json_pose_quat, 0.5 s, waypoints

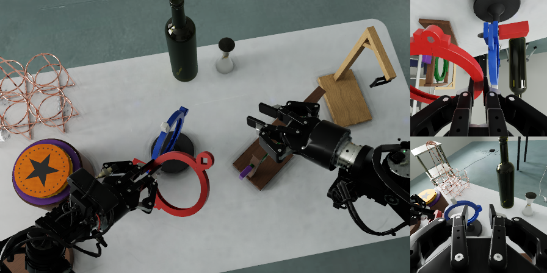R 444 -101 305, 62 68 -39, 65 -72 -24, 36. L 400 113 197, 55 -64 -53, 74 67 -4, 15. Camera 202 34 1011, 29 -4 -96, -14 -99 0
{"right": {"position": [0.444, -0.101, 0.305], "rotation": [0.287, -0.799, -0.235, -0.474], "gripper": 0.036}, "left": {"position": [0.400, 0.113, 0.197], "rotation": [0.435, 0.349, 0.802, -0.213], "gripper": 0.015}}

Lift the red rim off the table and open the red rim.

{"right": {"position": [0.401, -0.035, 0.294], "rotation": [0.376, -0.812, -0.204, -0.397]}, "left": {"position": [0.440, 0.139, 0.237], "rotation": [0.515, 0.270, 0.777, -0.240], "gripper": 0.000}}
